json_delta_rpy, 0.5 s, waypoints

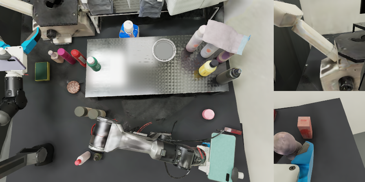R -73 -505 65, -19 -61 -77, -95 30 0, 42. L 538 275 207, 100 2 -1, 1 -99 -13, 157. Camera 120 -193 855, 15 0 -99, -10 -100 -1

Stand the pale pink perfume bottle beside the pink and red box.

{"right": {"position": {"x": -21.2, "y": -7.7, "z": -41.5}, "rotation": {"roll": -0.5, "pitch": 0.0, "yaw": -4.3}, "grip": 0.20}, "left": {"position": {"x": 0.0, "y": 0.0, "z": 0.1}}}
